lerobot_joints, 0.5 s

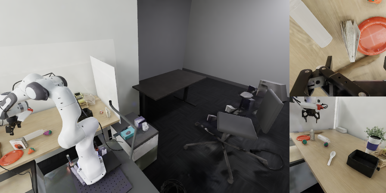R joints 16 19 19 -114 2 142 -31, 533 378 186, 8 21 -98, -88 48 3, 88. Camera -762 91 958, 68 -56 -48, -64 -77 0
{"j1.pos": 15.8, "j2.pos": 18.5, "j3.pos": 18.6, "j4.pos": -113.8, "j5.pos": 2.3, "j6.pos": 142.1, "j7.pos": -31.3, "grip.pos": 99}

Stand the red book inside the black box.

{"j1.pos": 15.9, "j2.pos": 22.8, "j3.pos": 19.2, "j4.pos": -110.1, "j5.pos": 1.7, "j6.pos": 144.3, "j7.pos": -35.6, "grip.pos": 99}
